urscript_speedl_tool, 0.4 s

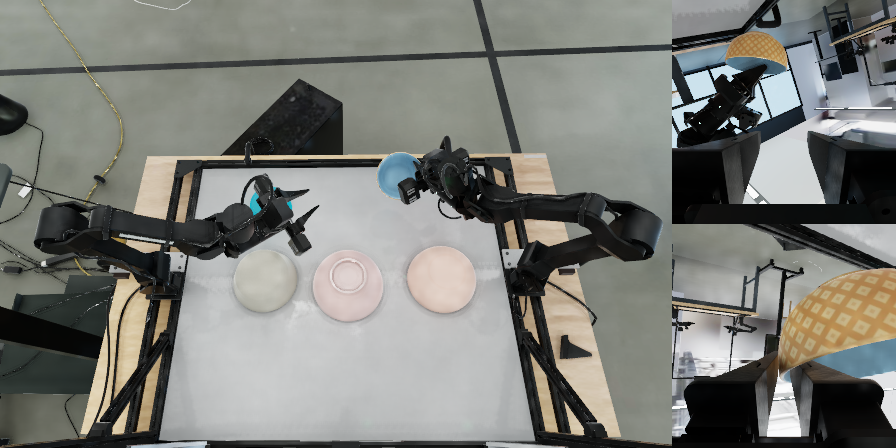R 191 852 564, -42 41 81, -86 10 -49, 8. L -73 779 421, 79 15 59, -53 -31 79, 37. Camera 1016, -2 91 42, 100 2 0

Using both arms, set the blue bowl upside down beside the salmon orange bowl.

speedl(in_tool([-0.036, 0.027, -0.011, -0.04, -0.17, -0.25]), a=5) # right
rq_move(255) # right
speedl(in_tool([0.008, -0.013, 0.038, 0.02, 0.07, -0.55]), a=5) # left
rq_move(134) # left
